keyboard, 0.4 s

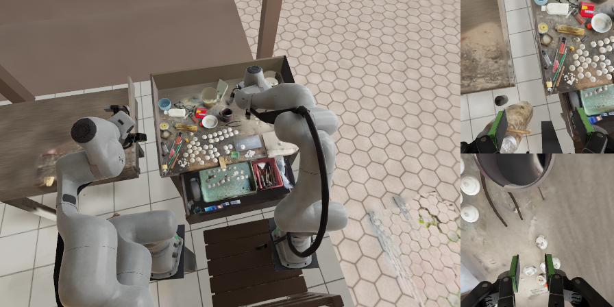R 102 1178 878, -2 100 -1, 20 2 98, 37. L -401 854 513, -3 89 46, 100 0 7, 88. Camera 1238, 0 88 47, 100 0 0

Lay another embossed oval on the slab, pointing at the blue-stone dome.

R> d1 f11 s1 x1
